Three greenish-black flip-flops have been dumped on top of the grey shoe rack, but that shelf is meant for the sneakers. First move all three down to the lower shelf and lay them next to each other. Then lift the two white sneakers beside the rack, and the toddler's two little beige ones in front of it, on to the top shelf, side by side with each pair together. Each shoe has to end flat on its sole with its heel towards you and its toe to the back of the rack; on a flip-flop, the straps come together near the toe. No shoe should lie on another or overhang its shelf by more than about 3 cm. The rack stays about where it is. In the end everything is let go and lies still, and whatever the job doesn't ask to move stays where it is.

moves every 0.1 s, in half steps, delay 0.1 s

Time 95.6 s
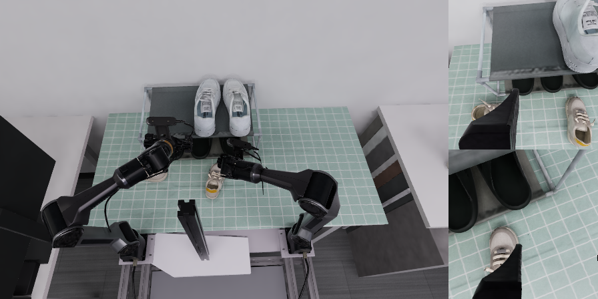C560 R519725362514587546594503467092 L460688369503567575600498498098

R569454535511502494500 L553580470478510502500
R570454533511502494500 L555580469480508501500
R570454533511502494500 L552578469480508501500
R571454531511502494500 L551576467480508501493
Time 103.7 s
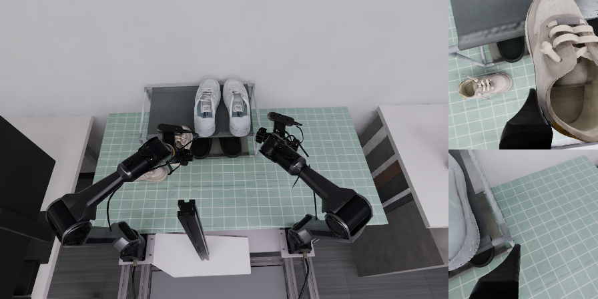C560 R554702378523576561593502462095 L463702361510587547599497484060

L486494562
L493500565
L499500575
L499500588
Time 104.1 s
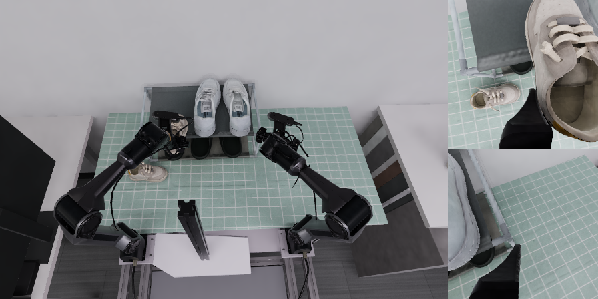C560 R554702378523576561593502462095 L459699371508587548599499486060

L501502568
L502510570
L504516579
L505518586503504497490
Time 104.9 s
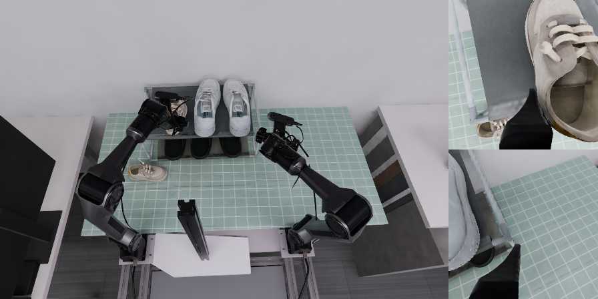C560 R554702378523576561593502462095 L456701392508588547599499486060

L508528539
L509524534
L508518529
L507518525
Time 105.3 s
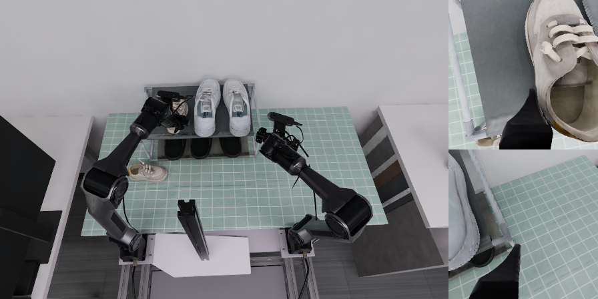C560 R554702378523576561593502462095 L456706397508588546599499485060

L508518522
L508522519
L507524518
L506522513
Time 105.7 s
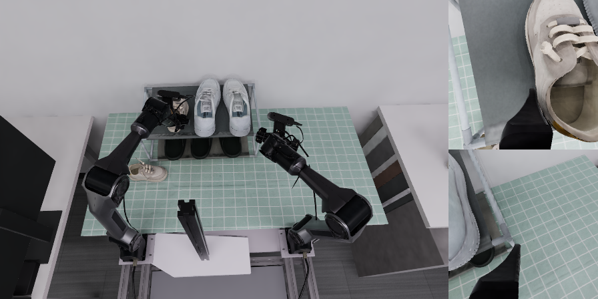C560 R554702378523576561593502462095 L456707399508588547599499485060

L506520511
L508516509
L508514509
L508514509
L508514509
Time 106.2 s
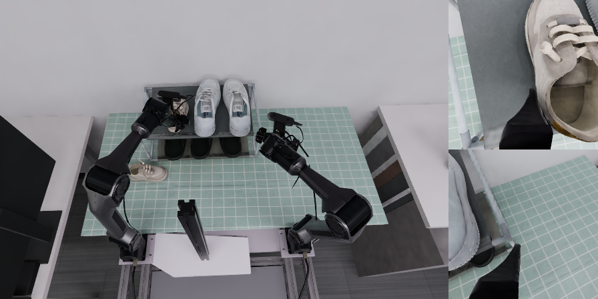C560 R554702378523576561593502462095 L456708400508588547599499485060

L505512506
L503508503
hold
hold
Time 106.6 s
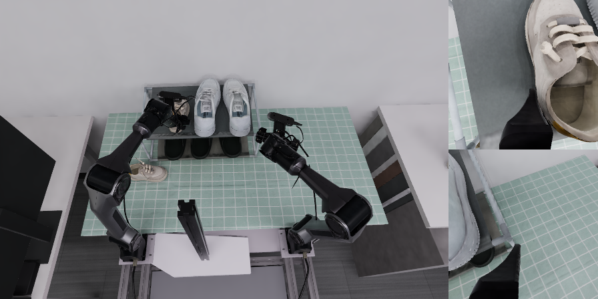C560 R554702378523576561593502462095 L457710401509588548599499485060

hold
hold
L500500500500502500514
L500500500500502500512
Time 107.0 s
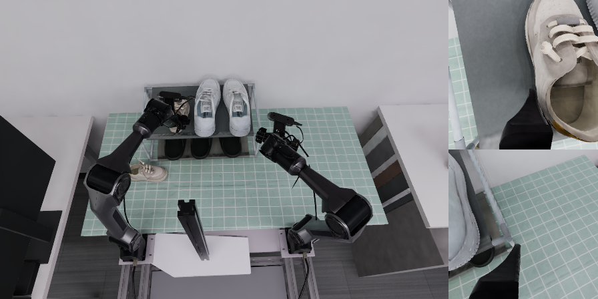C560 R554702378523576561593502462095 L457710401509587548599498485060

L500500500500500500510
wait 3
L498486488
L498472481
L498450468
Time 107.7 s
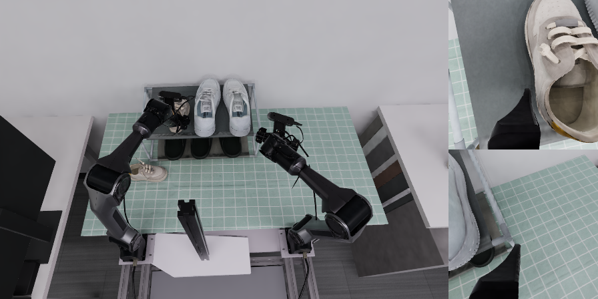C560 R554702378523576561593502462095 L457710401509587548599498484070

L502430460
L488438450498510501500
L473454444496516501500
L455484441493526503500
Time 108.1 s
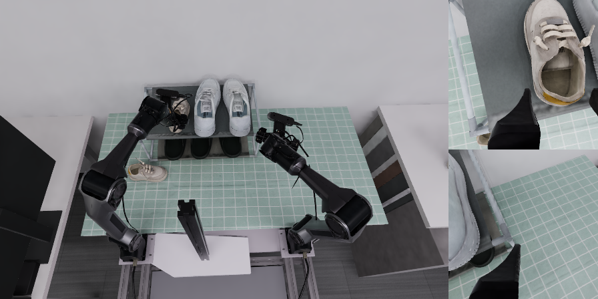C560 R554702378523576561593502462095 L456701395510588547598498482070

L443510438489532506500
L449520446489530506500
L449524446491532505505
L447526443491534505505
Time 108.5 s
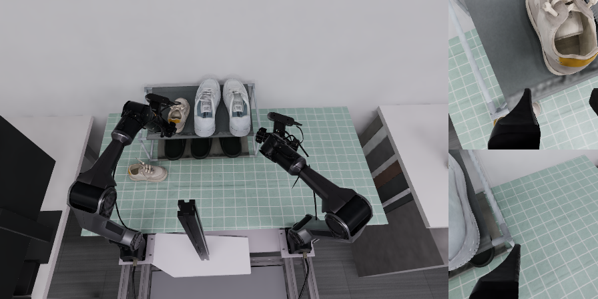C560 R554702378523576561593502462095 L447702387515590541594499467072

L455524447494532505500
L452526446494532505505
L449530443493534503500
L456528448494534502500
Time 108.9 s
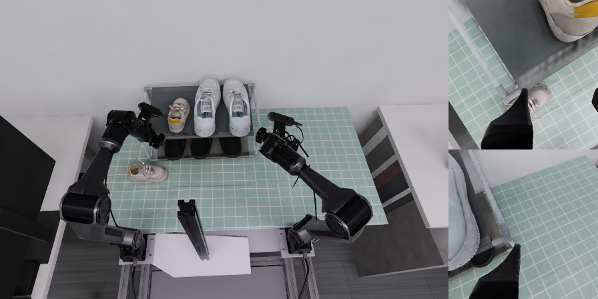C560 R554702378523576561593502462095 L440705380519592536588500453077

L453534451493536503500
L450540453493538503500
L459536459494532502500
L458544470494534502508
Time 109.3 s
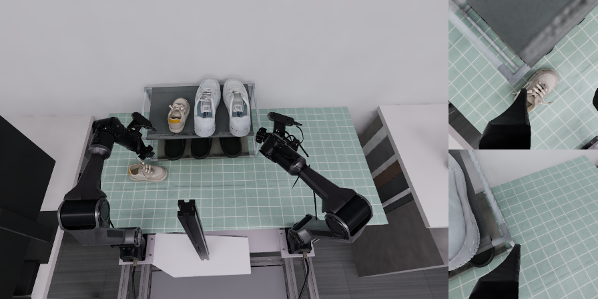C560 R554702378523576561593502462095 L429712372524593528576500435079

L454550478494536499508
L463546483494532499500
L463556489493534498500
L458562493493536498500
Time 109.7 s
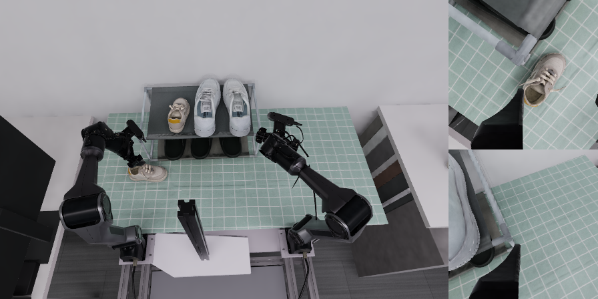C560 R554702378523576561593502462095 L422718369527594523565500424086

L462558494493532498500
L458560495495532497500
L458560495495532497500
L461558496496532498500
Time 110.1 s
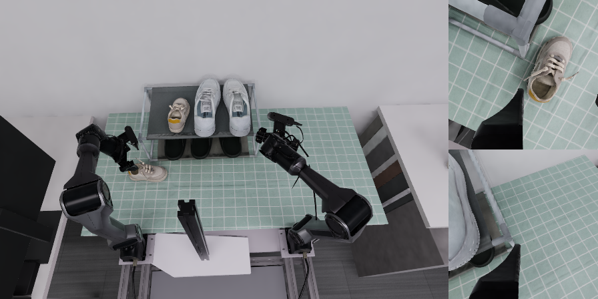C560 R554702378523576561593502462095 L414728368531594514549497413086

L476540496497520497500
L482532497497516497500
L483530495497514497500
L485532494496516495500
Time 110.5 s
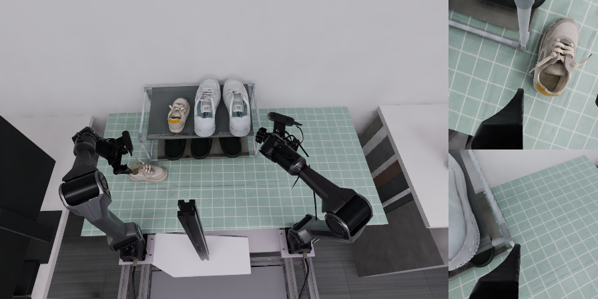C560 R554702378523576561593502462095 L409734368532594511539497408086

L486528496497514497500
L489522496497512497500
L490518498497508497500
L490518498497508497500
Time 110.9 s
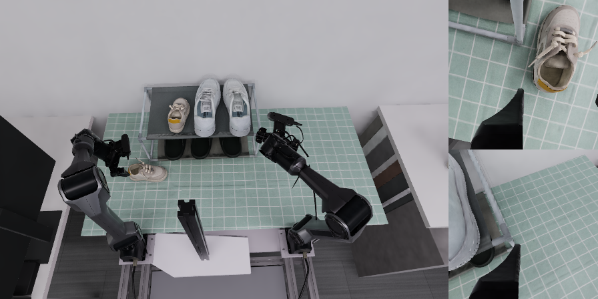C560 R554702378523576561593502462095 L406738367534594507531496405086

L490516500500508497500
L490514500500508497500
L493510501499506498500
L498506501
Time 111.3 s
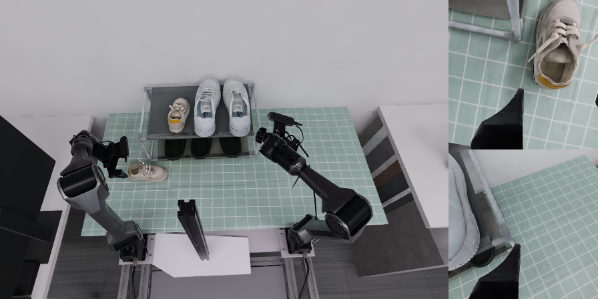C560 R554702378523576561593502462095 L404741367535594505526495404086

L501504502
hold
hold
L508526501
L516548500496500498500
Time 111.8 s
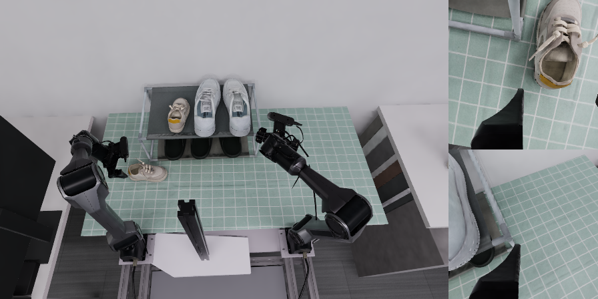C560 R554702378523576561593502462095 L403741367535594505526495404086

L520566499
L529574497496498498500
L525550496
L520538497
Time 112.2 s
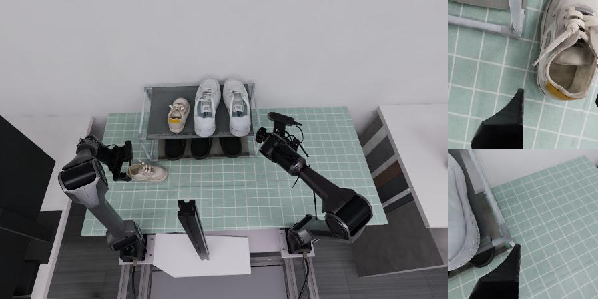C560 R554702378523576561593502462095 L405751368534594504527494404086

L517532496
L517530496
L516524495
L513516494497500497460
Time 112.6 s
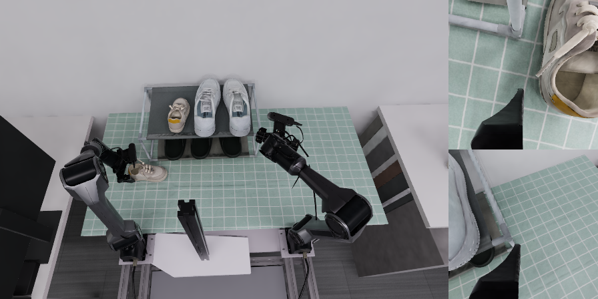C560 R554702378523576561593502462095 L407755368534594505527495404086

L511510494497500497460
L509506492497500497460
L509504492497500497460
L509504492497500497460
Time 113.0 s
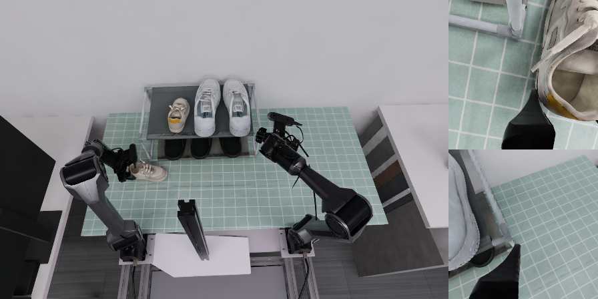C560 R554702378523576561593502462095 L407756368534594505527495404057

L509504492496500498460
L510492490
L507480487
L509464482
L508448478
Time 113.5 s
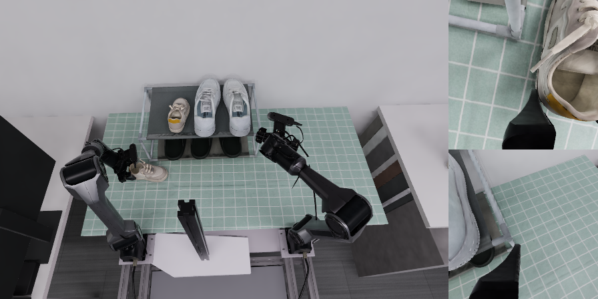C560 R554702378523576561593502462095 L408756368535594504528494404057

L503456485
L500470490
L498482494
L496486495
